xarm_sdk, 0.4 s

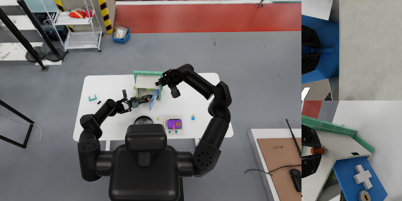R 609 -70 210, 44 30 -85, -55 84 2, 12. L 541 -25 120, 34 -94 0, 1 0 100, 8. Camera -122 -30 1256, 49 1 -87, 1 -100 -1
right.set_servo_cartesian([609.0, -70.0, 210.0, 178.8, 32.1, -147.5])
right.set_gripper_position(111)
left.set_servo_cartesian([540.6, -24.7, 120.1, 89.9, 0.4, 20.1])
left.set_gripper_position(72)

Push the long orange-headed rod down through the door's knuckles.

right.set_servo_cartesian([608.6, -70.1, 211.0, 179.2, 32.2, -147.6])
right.set_gripper_position(52)
left.set_servo_cartesian([541.1, -24.4, 119.7, 90.0, 0.3, 20.1])
left.set_gripper_position(0)
